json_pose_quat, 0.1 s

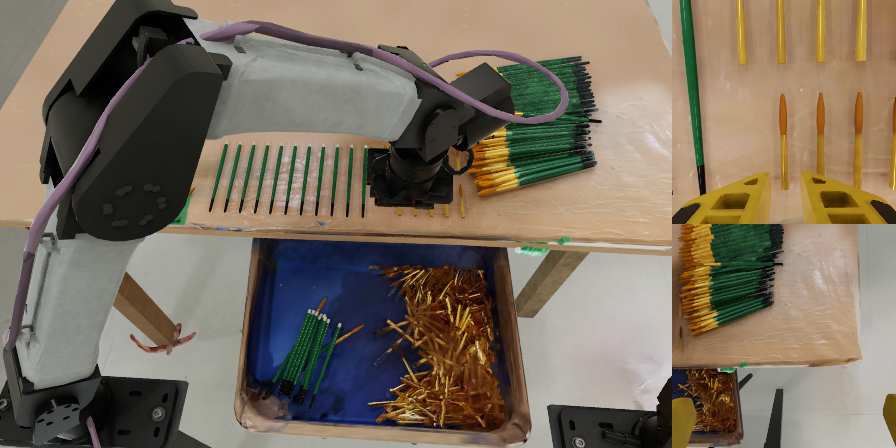R 270 -355 311, 46 0 -89, 0 -100 0, 94. L 297 -43 33, 32 2 -95, 0 -100 -2, 15. Camera -85 2 561, 53 7 -84, 7 -100 -4
{"right": {"position": [0.270, -0.355, 0.311], "rotation": [0.002, 0.972, 0.000, 0.236], "gripper": 0.094}, "left": {"position": [0.297, -0.043, 0.033], "rotation": [0.008, -0.987, 0.000, -0.162], "gripper": 0.015}}

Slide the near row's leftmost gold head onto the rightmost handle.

{"right": {"position": [0.270, -0.354, 0.311]}, "left": {"position": [0.297, -0.040, 0.020], "rotation": [0.010, -0.986, 0.001, -0.163]}}
